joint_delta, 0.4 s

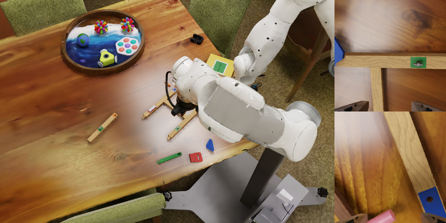R joints 43 -98 -55 -120 -29 -21 11, 261 6 66, 2 4 -100, -85 53 0, 37. L joints -69 -53 82 -123 13 -34 -21, 353 205 183, 10 -14 -98, 2 99 -14, 30. Camera -33 693 1204, 36 -36 -86, -71 -70 0

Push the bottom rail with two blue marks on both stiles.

R510509513474433483487501 L500500500500500500500499
